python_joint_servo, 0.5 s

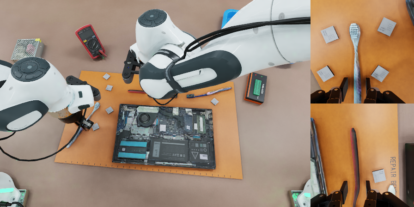R joints 58 39 -4 -100 4 139 -29, 375 17 25, -1 -1 -100, 99 -12 0, 36. L joints -56 5 8 -165 5 169 -24, 233 278 16, 0 2 -100, -46 -89 -1, 36. Camera -8 8 709, 43 1 -90, 2 -100 0
right.servo_j([1.020, 0.687, -0.069, -1.746, 0.064, 2.430, -0.511])
right.gripper.move(0.036)
left.servo_j([-0.984, 0.084, 0.148, -2.881, 0.082, 2.952, -0.425])
left.gripper.move(0.036)

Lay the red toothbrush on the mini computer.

right.servo_j([1.017, 0.735, -0.064, -1.709, 0.069, 2.452, -0.513])
